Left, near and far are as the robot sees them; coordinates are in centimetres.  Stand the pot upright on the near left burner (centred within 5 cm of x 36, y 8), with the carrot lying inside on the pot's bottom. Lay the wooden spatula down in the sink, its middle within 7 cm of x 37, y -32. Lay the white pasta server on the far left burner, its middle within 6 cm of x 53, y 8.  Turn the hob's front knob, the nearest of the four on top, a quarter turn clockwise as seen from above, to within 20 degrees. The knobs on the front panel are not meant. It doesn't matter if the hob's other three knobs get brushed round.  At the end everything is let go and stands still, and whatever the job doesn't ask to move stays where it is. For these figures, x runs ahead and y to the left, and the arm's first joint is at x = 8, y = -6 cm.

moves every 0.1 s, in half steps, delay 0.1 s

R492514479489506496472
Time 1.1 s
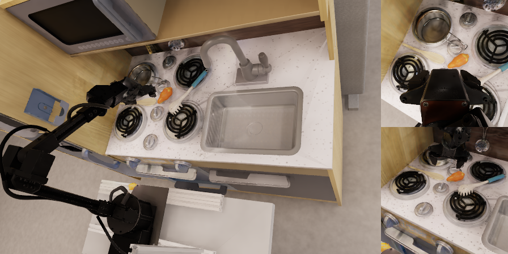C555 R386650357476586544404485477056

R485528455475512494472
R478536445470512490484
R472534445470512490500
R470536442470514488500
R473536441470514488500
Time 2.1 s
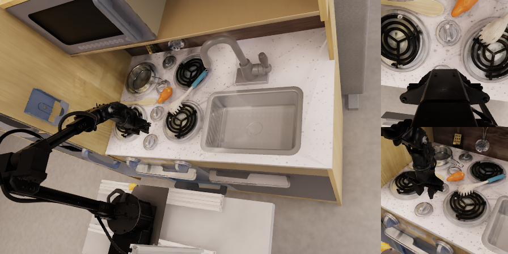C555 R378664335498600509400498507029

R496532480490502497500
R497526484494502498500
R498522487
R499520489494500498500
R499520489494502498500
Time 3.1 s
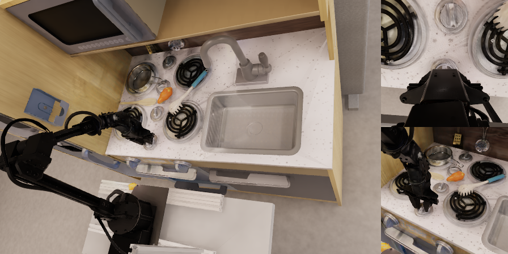C555 R376673331501600501400501509029

R502504494
R502504494
R502504494
R501504496
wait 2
R501502498500500500471
R500500500500500500471
R501500498500500500485
R501502498500500500492
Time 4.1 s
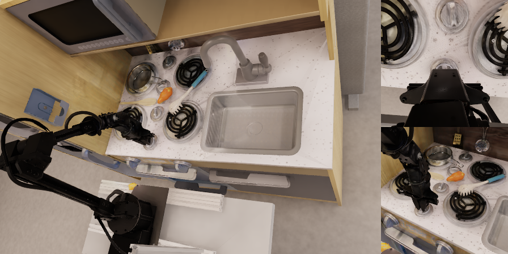C555 R376673331502600501400502508009

R501502498500500500492
R499502497500500500492
R498502499500544500492
R499502496500590500492
R501502498500600500492
R501502498500600500492
R499502497500600500492
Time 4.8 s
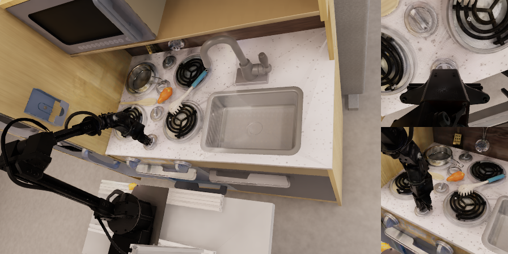C555 R376673330502600501424501565009

R499502496500600500492
R501502498500600500491
R501502498500600500491
R499502496500556500492
R499502496498514499492
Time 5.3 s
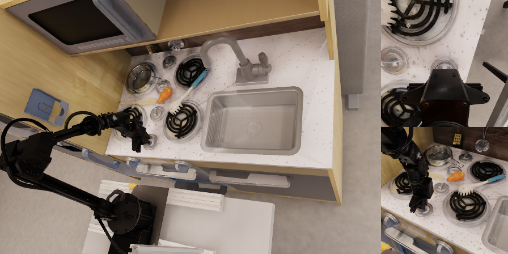C555 R376673330502600500505500600009

R499502496
R499502496
hold
R499502496
R499502496
R499502496
R501492496500500500518
R501484496500500500518
R499486497500500500514
R498490499
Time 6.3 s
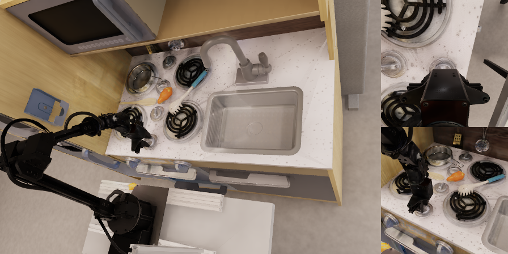C555 R376673330502600499506501600025

R500492500
R500494500
R499494502
R500494500
R500496500
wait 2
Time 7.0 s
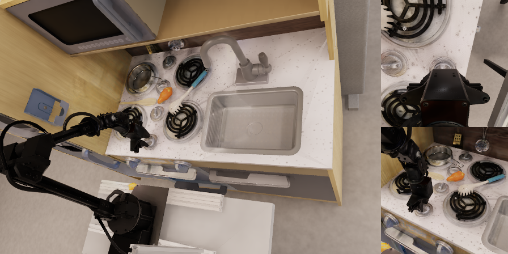C555 R376672330502600500506500600025

hold
R501462511501504503506
R500428519503506505506
R489414547514514515500
R482416562519524521500
R478450569515524519500
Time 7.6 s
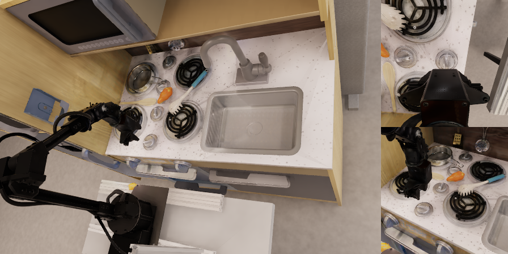C555 R375659333496600501513500599031

R474480574513520519500
R474498567508516515500
R479508567505516516500
R481508572505518518500
R483508572505518516500
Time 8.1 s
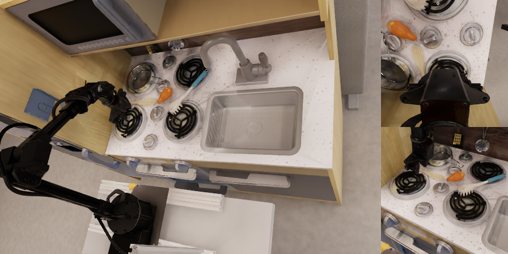C555 R368654351479597512531495595031

R487510574505518516500
R491510573507518517500
R495512568505516516500
R498512546503512509500
R498516537502510507500
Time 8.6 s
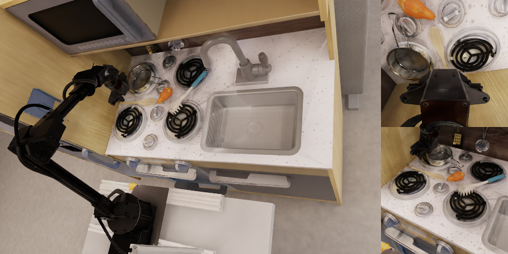C555 R364654366469593518543496590031

R495520534501510509500
R498522533503510509500
R500518527502508507500
R501516523503506505500
R500514521503506505500
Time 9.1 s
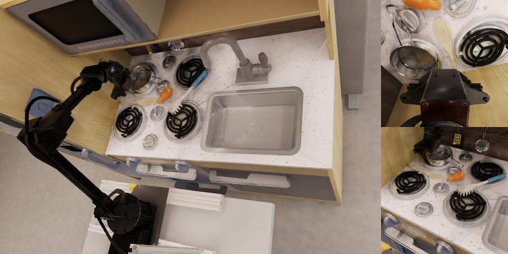C555 R362657372463590521549499587031

R500514519503506503500
R502512520503504503500
R502512520503504505500
R501512517
R503510511
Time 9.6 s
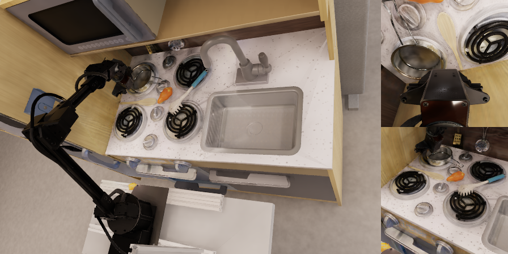C555 R362659375461589523552501585031

R504506508
R503504505
R503506505
R503506505
R502504507
R501504504
R503502503
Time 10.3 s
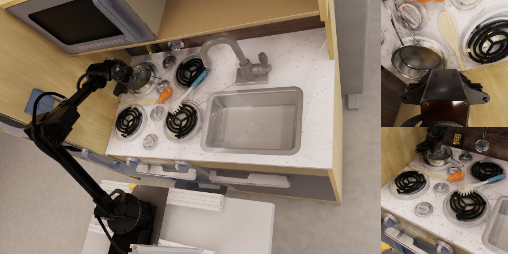C555 R362660376461589523553501585031

hold
hold
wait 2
R499514497
R496524494498502499500
R496524492
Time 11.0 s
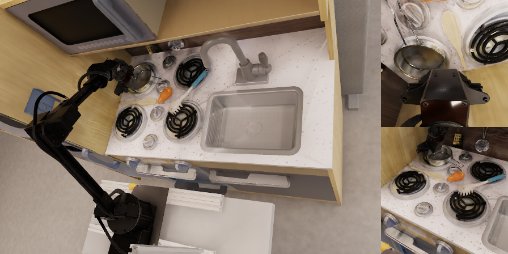C555 R362660377461588526553499585031

R495524490
R496522492
R496522492
R496520492
R496518492
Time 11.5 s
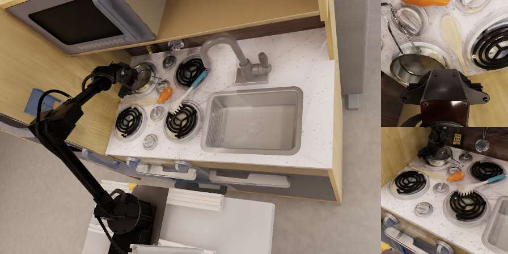C555 R362665377461589526554499584031

R497520491
R496518492496498501500
R496512492
R496506494
R497502495
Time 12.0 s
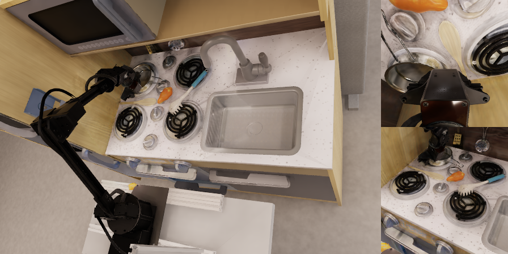C555 R362668376461589525554500584031

R497502495
R497502495
R496502494
R497500497
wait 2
R501500498500500500469
R500500500500500500469
R501502498500500500483
R501500498500500500492
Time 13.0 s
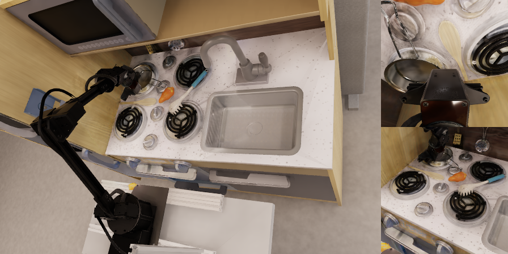C555 R362668376461589525554500584009

R501500498500500500492
R501502498500500500492
R499478502
R498452506
R496442505503496499492
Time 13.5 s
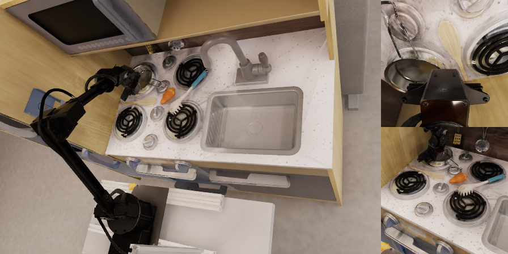C555 R362667375461589521554504584009

R496436507509494497492
R497452510509496497492
R500476506
R498488506
R498488506
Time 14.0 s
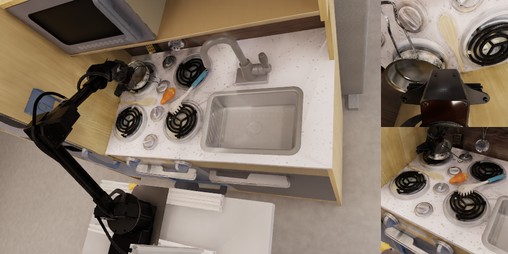C555 R362660376461589524553500585009

R501488504
R501488504
R499490504
R499494504
R497498501
hold
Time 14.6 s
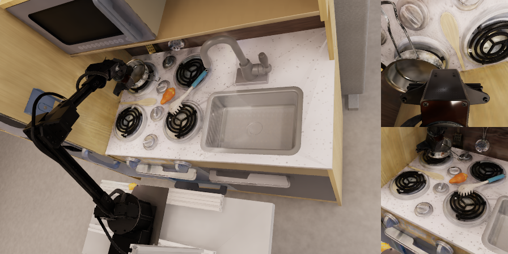C555 R362659376462589524552499585009

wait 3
R490500478
R480500458499502502492
R472498438
R469500433
R470496442500500500492
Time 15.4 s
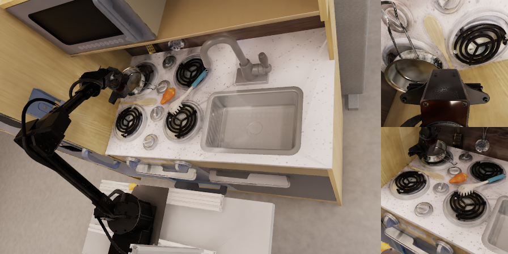C555 R358659366462589523553500585009

R474496443
R476498438502502501492
R477502436
R476502438499502502492
R478508438
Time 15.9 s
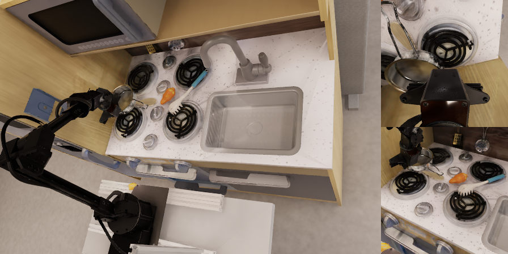C555 R353658352462590523552500586009

R479510443
R486506464
R492518480
R495528490502504501492
R499534489
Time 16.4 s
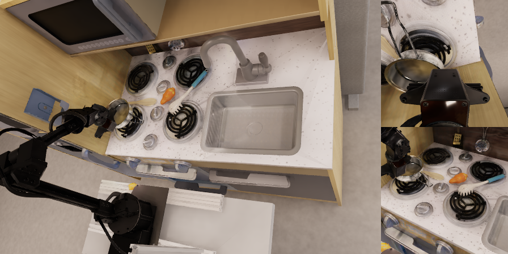C555 R349660344461589525554500584009

R500532487
R501528490
R501526490
R501524492
R501524492
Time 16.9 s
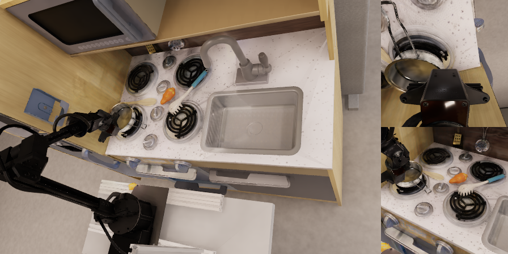C555 R348665342461588525554500584009

R501524492
R502520492
R502516492
R502510494
R501508496
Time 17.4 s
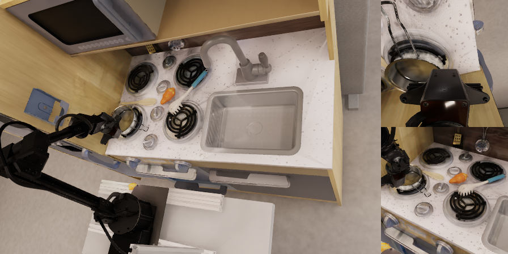C555 R348667341460588525554500584009

R502510494
R503508497
R501506496
R501506496
R501506498
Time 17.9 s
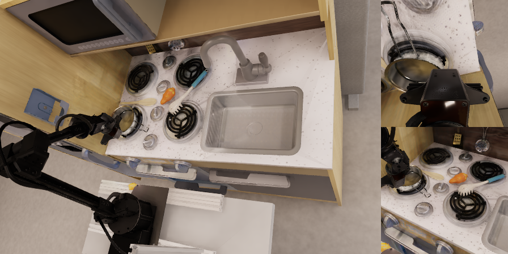C555 R348668341461588525554500584009

hold
R501504496
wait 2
R500502500498502499518
R500502500498500499518
R501502498498500499513
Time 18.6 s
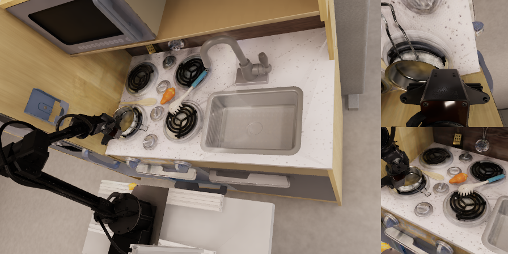C555 R348669341461589524554501584024

hold
R501496503
R501496503
hold
R499496502
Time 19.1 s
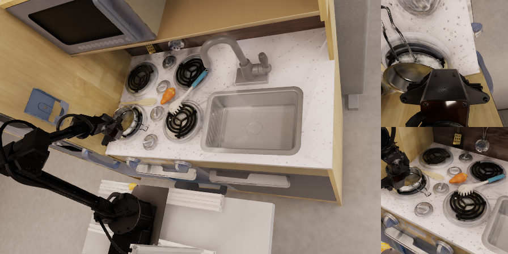C555 R348669341461589524554501584025

hold
hold
hold
R502460507501498498523
R505420516499496496523
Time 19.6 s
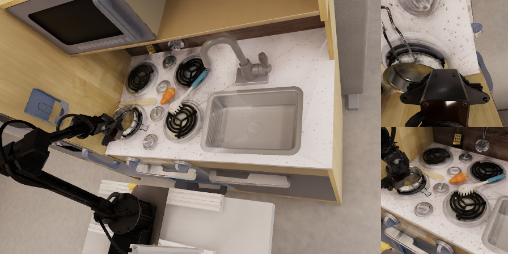C555 R349668339464591521554502584035

R520424530502486488513
R540448540503480478500
R552480540498482474500
R559496544495482475500
R557508546489482475500
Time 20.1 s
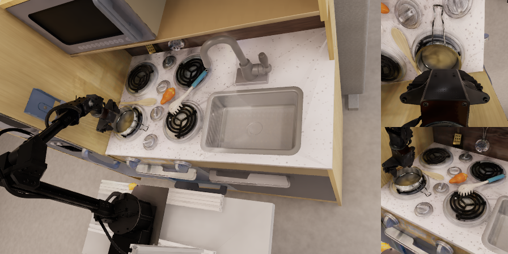C555 R357656348478596516539494592047

R556512549488482473500
R550514554489480475500
R545516555486478477500
R538520550486480479500
R529526541487484481500
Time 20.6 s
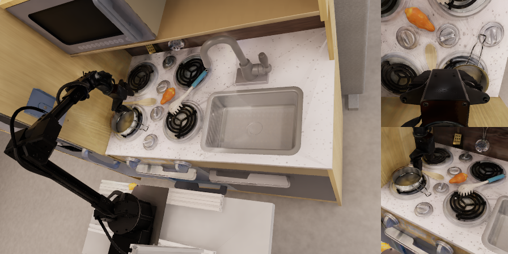C555 R369658361499600505520495598047

R523524533490486486500
R512516516494492494500
R508518509494494494500
R505524504492492493500
R503524505494492494500
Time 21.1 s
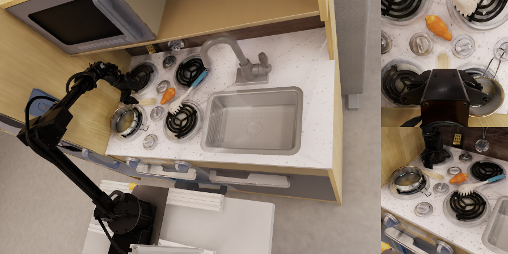C555 R373662366507600500513499599047

R501522503494492494500
R501518503496492494500
R501518503493494496500
R503518503493494496500
R501516503495494496500
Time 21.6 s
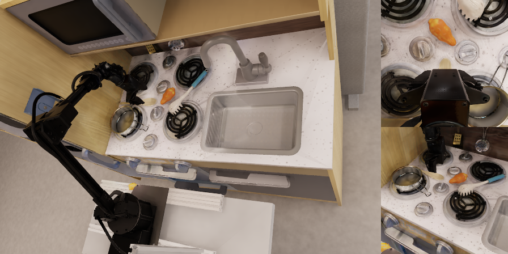C555 R375667367513599497510502599047

R500512500497494497500
R498506499
hold
R496502501
hold
R498504499
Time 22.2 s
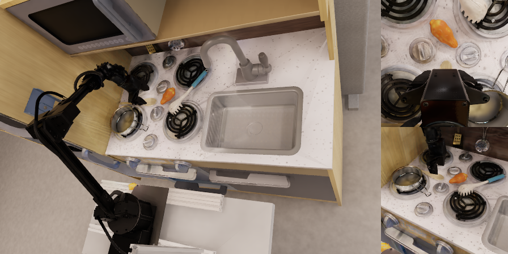C555 R375668367514599496508503600047

hold
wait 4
R498506499
R498510499
R499514497
R499516497
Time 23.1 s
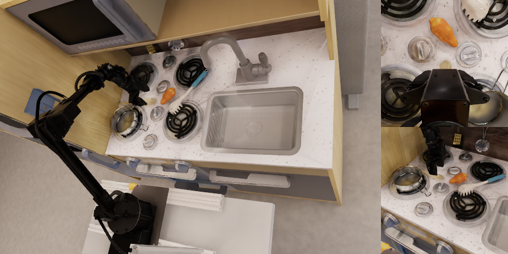C555 R375669367514599495507504600047

R501514498499500502500
R500514500
R500516500
R500518500
R501518498
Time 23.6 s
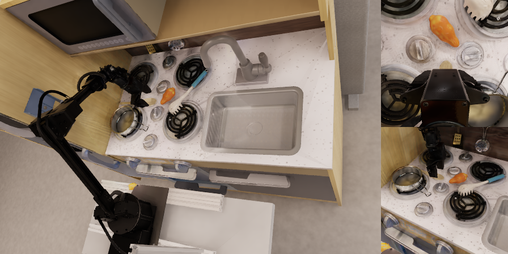C555 R375672367514599494506505600047

R499518497
R499520497
R500516500
R501516498
R500500500500500500500
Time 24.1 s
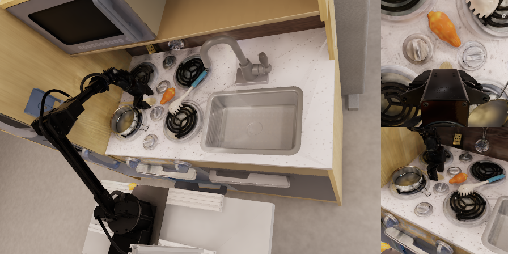C555 R375675367514599494506505600047

R500500500
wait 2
R500504500502502501460
R502504501502502501460
R500502500500500500466
R501502498500500500473
R500500500500500500473
